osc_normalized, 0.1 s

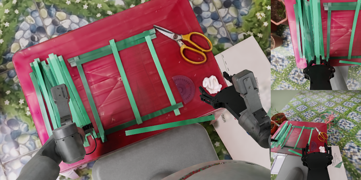R 259 -213 216, 80 15 -58, 18 -98 -1, 70. L 296 190 58, 21 0 -98, -1 -100 0, 16. Camera 164 55 1179, 16 -6 -98, -36 -93 0

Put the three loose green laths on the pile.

[0.000, 0.000, 0.000, 0.000, 0.000, 0.000, -1.00, 0.002, 0.008, -0.021, 0.000, 0.000, 0.000, 0.98]
